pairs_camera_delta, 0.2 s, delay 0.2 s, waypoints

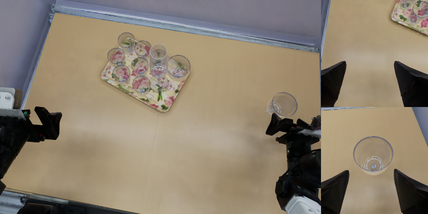R 404 36 651, 24 -85 47, 97 24 -6, 75. L -324 16 560, 6 -70 71, 100 8 -1, 82. Camera 757, 0 -24 -97

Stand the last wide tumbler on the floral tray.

R: position x=+2 y=-1 z=+10 rotation rx=+0.2 ry=-0.3 rz=-0.2 grip=+8 | L: position x=+0 y=+1 z=+0 grip=+1
